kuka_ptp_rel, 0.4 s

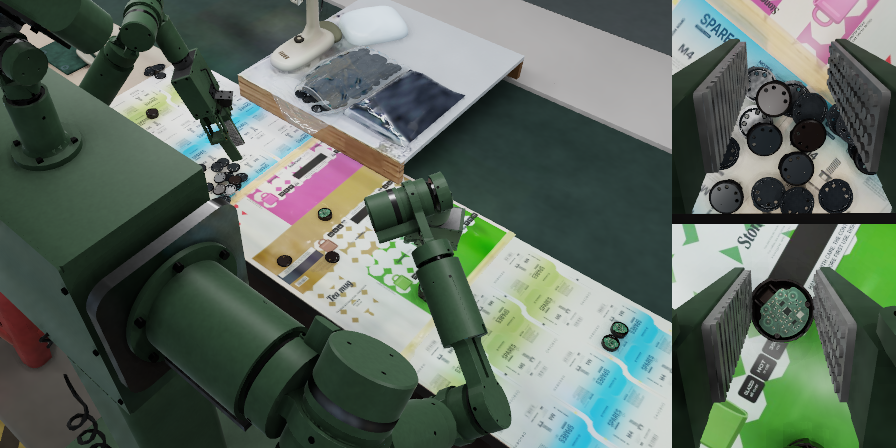R joints 140 -84 36 88 31 -87 -152, 541 -180 48, 41 23 -88, 49 -87 0, 28. L joints -117 -91 121 -120 -23 122 3, 453 254 110, 22 -26 -94, -77 -64 0, 37. Camera -212 -578 1022, 52 43 -74, 65 -76 0

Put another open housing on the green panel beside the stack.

R: PTP_REL {A1 -0.99, A2 8.99, A3 -1.72, A4 1.97, A5 4.69, A6 5.90, A7 -1.77}
R: GRIP(23.1)
L: GRIP(37.7)
